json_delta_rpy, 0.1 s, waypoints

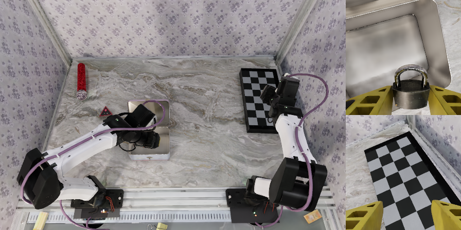R 369 -409 191, 75 -27 -60, -43 -89 -15, 46. L 195 92 112, 20 -33 -92, -25 -93 28, 31. Camera -175 0 952, 51 1 -86, 0 -100 -1

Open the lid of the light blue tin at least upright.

{"right": {"position": {"x": -31.1, "y": -26.8, "z": -22.0}, "rotation": {"roll": 1.5, "pitch": 2.5, "yaw": 1.5}}, "left": {"position": {"x": 15.3, "y": -8.5, "z": 7.8}, "rotation": {"roll": 2.9, "pitch": 1.0, "yaw": 8.6}, "grip": 0.27}}
